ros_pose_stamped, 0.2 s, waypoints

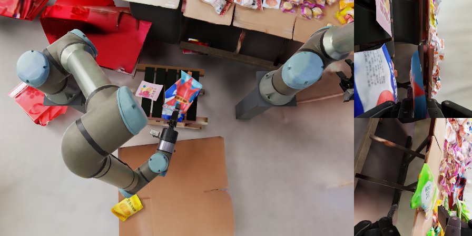R 90 -747 525, 88 16 -45, 44 8 89, 64. L -61 -34 402, 96 -28 0, 0 -1 100, 14. Camera -304 -23 1426, 18 -1 -98, 0 -100 1
right_pose: {position: {x: 0.0901, y: -0.7472, z: 0.5251}, orientation: {x: 0.544, y: 0.654, z: 0.403, w: 0.338}}
right_gripper: {position: 0.0643}
left_pose: {position: {x: -0.0605, y: -0.0341, z: 0.4023}, orientation: {x: 0.567, y: 0.424, z: 0.426, w: 0.563}}
left_gripper: {position: 0.0136}

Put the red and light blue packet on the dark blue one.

right_pose: {position: {x: 0.0903, y: -0.7471, z: 0.5250}, orientation: {x: 0.544, y: 0.654, z: 0.403, w: 0.338}}
right_gripper: {position: 0.0637}
left_pose: {position: {x: -0.0607, y: -0.0343, z: 0.3933}, orientation: {x: 0.581, y: 0.435, z: 0.415, w: 0.549}}
left_gripper: {position: 0.0139}
